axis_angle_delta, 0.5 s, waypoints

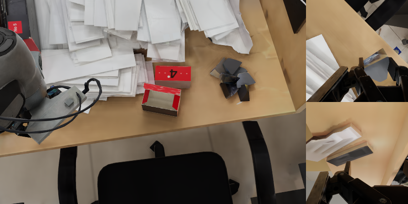R 353 -506 403, 51 -1 -86, -1 100 -2, 87. L 253 266 71, -12 12 -99, -69 71 17, 44. Camera 6 -11 861, 32 0 -95, -13 -99 -5

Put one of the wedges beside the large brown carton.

right position: 0.0 0.0 0.0
left position: 0.1 5.1 -2.8; rotation: 0.15 -0.31 0.94 9.2; gripper: 0.3
